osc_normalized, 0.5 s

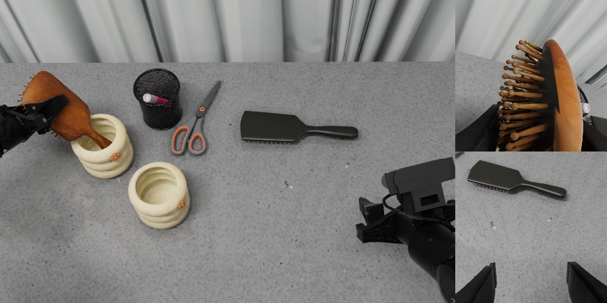R 272 -233 205, 69 18 -70, 26 -97 0, 54. L 476 319 164, 80 -50 -34, -27 -80 54, 44. Camera -1 -4 861, 48 1 -88, 0 -100 -1

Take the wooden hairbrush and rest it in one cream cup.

[0.000, 0.000, 0.000, 0.000, 0.000, 0.000, -0.09, 0.001, 0.014, 0.006, 0.001, -0.001, 0.013, 1.00]
